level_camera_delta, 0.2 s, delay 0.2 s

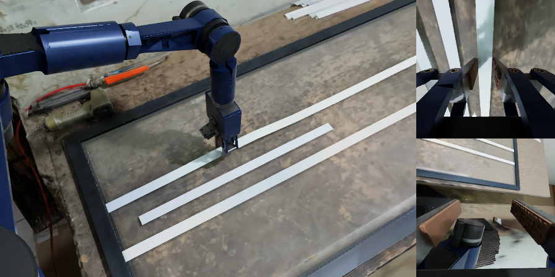R 756 429 176, -3 83 56, 85 -28 46, 75. L 12 712 433, 0 100 0, -47 0 88, 24. Camera 754, -3 84 54, 100 4 0

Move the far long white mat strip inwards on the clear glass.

R501499502500500500500 L501514495500500500496
